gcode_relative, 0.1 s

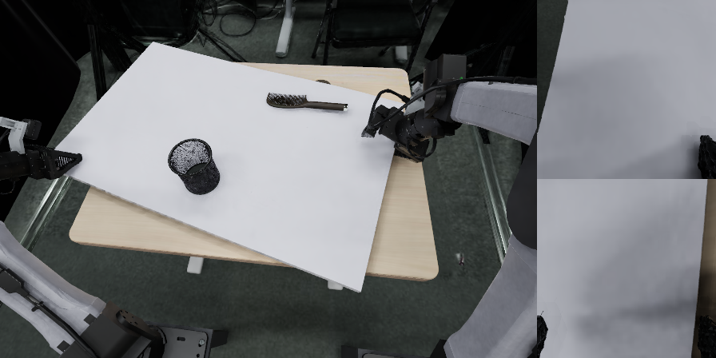R 468 -197 16, 34 28 -90, -26 -89 -38, 92. L 379 579 2, 67 -38 -64, -27 -93 27, 94. Camera 57 0 563, 47 10 -88, 11 -99 -5

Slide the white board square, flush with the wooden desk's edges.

T1 G91 G1 X0.7 Y2.1 Z0.5 A0.5 B-0.2 C0.4 S91.6
T2 G91 G1 X-0.1 Y-2.8 Z0.3 A-0.6 B0.4 C-0.1 S94.0
